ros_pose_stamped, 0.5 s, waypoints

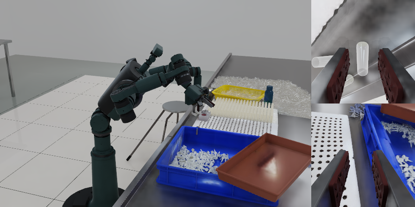R 686 -231 200, 72 -50 -49, -48 -86 18, 19. L 647 92 44, 2 20 -98, -89 -44 -11, 23. Base. Camera 391 -1924 826, 0 94 -34, 100 0 0
right_pose: {position: {x: 0.6865, y: -0.2315, z: 0.2004}, orientation: {x: 0.845, y: -0.170, z: 0.465, w: 0.201}}
right_gripper: {position: 0.0188}
left_pose: {position: {x: 0.6471, y: 0.0918, z: 0.0443}, orientation: {x: -0.846, y: 0.523, z: 0.044, w: 0.090}}
left_gripper: {position: 0.0233}
base: {forward: 0.0000, left: 0.0000, turn_left: 0.000}

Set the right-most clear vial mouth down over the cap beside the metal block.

right_pose: {position: {x: 0.6866, y: -0.2312, z: 0.2004}, orientation: {x: 0.845, y: -0.170, z: 0.465, w: 0.201}}
right_gripper: {position: 0.0187}
left_pose: {position: {x: 0.6479, y: 0.0968, z: 0.0214}, orientation: {x: -0.846, y: 0.523, z: 0.045, w: 0.090}}
left_gripper: {position: 0.0215}
